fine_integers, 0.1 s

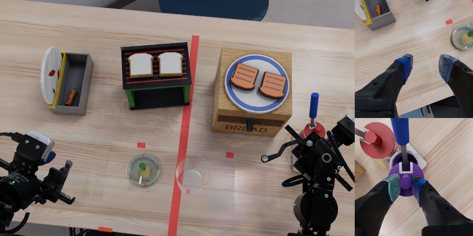R 295 -283 109, 33 -29 -90, -67 -74 -1, 12. L 201 237 179, 65 -24 -73, -35 -94 0, 31. Camera 54 -10 899, 34 4 -94, 12 -99 0
29483,-28316,10857,27201,-10423,6422,1231,20139,23700,17926,27624,-4965,11023,3150

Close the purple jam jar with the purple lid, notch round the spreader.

30098,-28569,10314,27153,-10409,6442,0,20150,23720,17926,27630,-4965,11029,3188
